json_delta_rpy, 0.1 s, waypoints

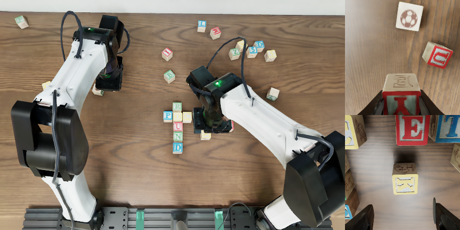R 260 -88 79, -8 -1 -100, 1 -100 1, 54. L 402 209 101, 8 11 -99, 100 -4 7, 29. Camera 62 34 787, 32 -2 -95, 0 -100 2

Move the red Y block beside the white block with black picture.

{"right": {"position": {"x": 4.3, "y": -6.3, "z": -6.4}, "rotation": {"roll": -1.0, "pitch": -0.9, "yaw": -0.4}}, "left": {"position": {"x": -10.0, "y": -5.0, "z": -5.0}, "rotation": {"roll": 0.2, "pitch": -3.0, "yaw": 9.7}, "grip": 0.13}}
